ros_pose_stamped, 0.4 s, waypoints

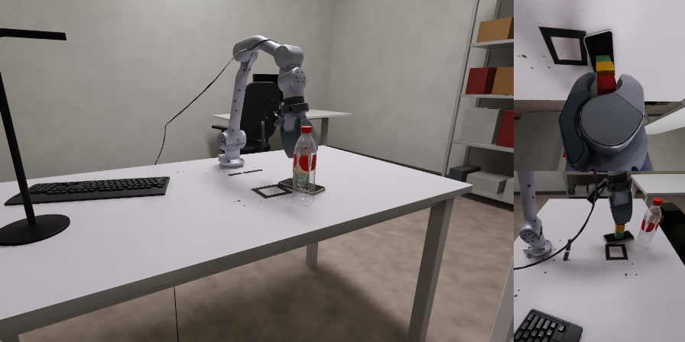R 382 69 121, 21 1 -98, -5 100 0, 48. Camera 1114 -517 334, -83 48 -28, 50 87 0
pose: {position: {x: 0.3822, y: 0.0693, z: 0.1210}, orientation: {x: -0.025, y: 0.994, z: 0.004, w: 0.107}}
gripper: {position: 0.0477}

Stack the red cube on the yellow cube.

pose: {position: {x: 0.3795, y: 0.0688, z: 0.1175}, orientation: {x: -0.025, y: 0.995, z: 0.002, w: 0.101}}
gripper: {position: 0.0627}
